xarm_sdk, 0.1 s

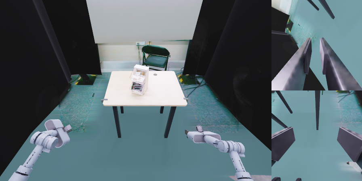R 624 -388 80, 69 3 -72, 3 -100 -1, 88. L 602 460 130, 63 7 -77, -64 -52 -56, 16. Base. Camera 118 -2 887, 76 1 -65, 1 -100 -1
right.set_servo_cartesian([623.9, -388.5, 79.6, -179.3, -43.8, 1.2])
right.set_gripper_position(845)
left.set_servo_cartesian([602.0, 459.8, 129.8, -143.9, -16.6, -62.4])
left.set_gripper_position(152)
base.move(0.0, 0.0, 0.0)

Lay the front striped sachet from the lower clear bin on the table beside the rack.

right.set_servo_cartesian([623.9, -388.2, 79.7, -179.2, -43.8, 1.1])
left.set_servo_cartesian([607.6, 465.4, 145.9, -142.7, -11.0, -69.7])
left.set_gripper_position(141)
